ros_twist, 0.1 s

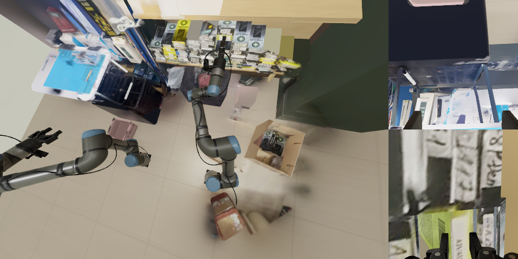R 899 -262 642, 97 0 26, -26 0 97, 26. L 155 755 577, 83 1 -56, 1 100 3, 87. Camera 244 -306 1184, 17 17 -97, 23 -97 -13

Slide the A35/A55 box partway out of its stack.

right_twist: {linear: {x: -0.001, y: 0.000, z: 0.010}, angular: {x: 0.00, y: 0.00, z: 0.00}}
right_gripper: {position: 0.033}
left_twist: {linear: {x: 0.000, y: 0.000, z: 0.000}, angular: {x: 0.00, y: 0.00, z: 0.00}}
left_gripper: {position: 0.087}
